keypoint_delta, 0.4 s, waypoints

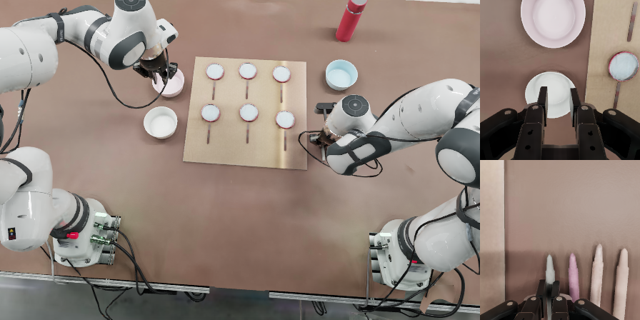R 307 1191 452, 0 100 6, 100 0 0, 9. L -251 1005 604, -1 100 0, 100 1 -5, 24. Camera 1206, 1 95 32, 100 -1 0

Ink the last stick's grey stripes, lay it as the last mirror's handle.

R500500500510500499491500499 L500499499507500500498501501
